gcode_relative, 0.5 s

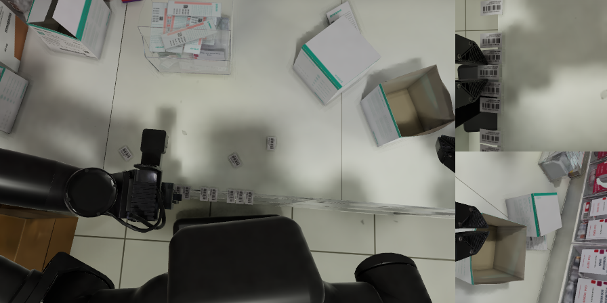R 273 -432 191, 74 35 -57, 42 -91 -1, 3. L 189 155 12, 0 0 -100, -10 -100 0, 19. Camera 150 5 849, 18 0 -98, -3 -100 0

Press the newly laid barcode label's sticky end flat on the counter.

T1 G91 G1 X0.0 Y0.0 Z0.0 A0.0 B0.0 C0.0 S2.8
T2 G91 G1 X1.8 Y-0.7 Z0.1 A0.0 B0.0 C0.0 S14.9
